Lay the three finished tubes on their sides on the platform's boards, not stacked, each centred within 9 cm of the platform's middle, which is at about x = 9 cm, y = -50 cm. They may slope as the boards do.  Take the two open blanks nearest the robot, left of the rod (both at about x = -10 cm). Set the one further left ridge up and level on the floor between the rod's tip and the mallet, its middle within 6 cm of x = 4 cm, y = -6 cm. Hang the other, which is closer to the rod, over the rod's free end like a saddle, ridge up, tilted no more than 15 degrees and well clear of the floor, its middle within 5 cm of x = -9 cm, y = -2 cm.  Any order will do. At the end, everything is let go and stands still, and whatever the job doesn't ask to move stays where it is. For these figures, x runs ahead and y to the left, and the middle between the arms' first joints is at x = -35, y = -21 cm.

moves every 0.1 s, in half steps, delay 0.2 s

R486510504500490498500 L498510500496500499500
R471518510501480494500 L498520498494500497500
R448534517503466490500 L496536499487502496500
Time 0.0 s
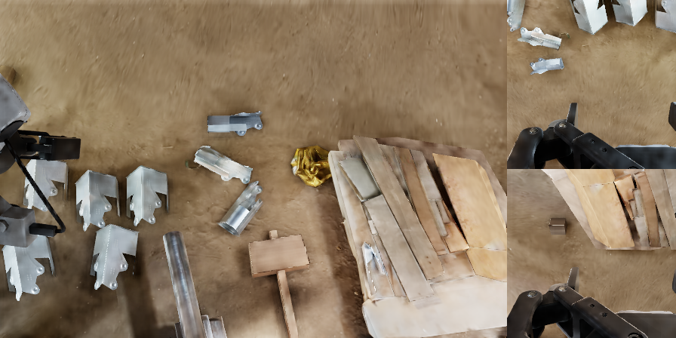C565 R607645302507589546401500515088e570599157 L428642331509587548401502515088e420601181

R433544523504454487500 L494546497485502494500
R423550527506448485500 L494552497481502493500
R419552525506444483500 L495554495479504493500
R421552525506444483476 L497554494479504493500
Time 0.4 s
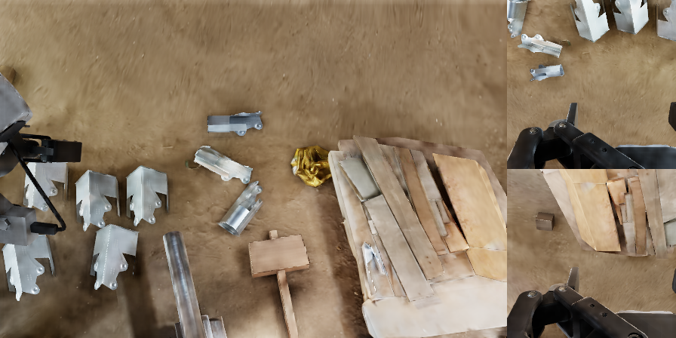C565 R599651304503588547400504498088e574599157 L427648331510589544401504514088e419599183

R423552527506444483476 L497552496479506491500
R425552528506444483479 L499552496479506491500
R425552530506442483489 L501552496479506491500
R425554530506442483500 L501550496479506491500
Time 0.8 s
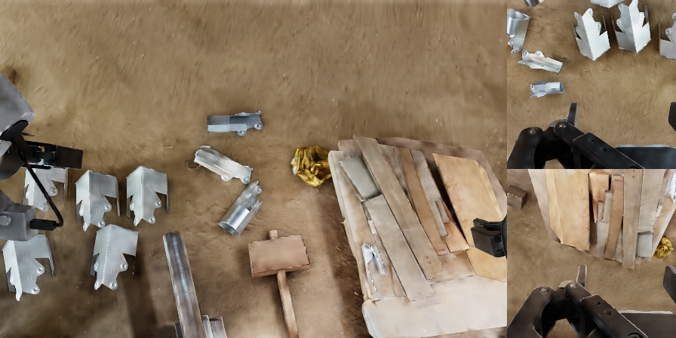C565 R586658307497587548405513471065e582598158 L425657330512593535401508513088e419594187

R426554532506442483500 L503550495478506489500
R424556533504442483500 L501548496478506489500
R424556533504444483500 L502546498478506489500
R424556533504444483500 L500544500479506491500
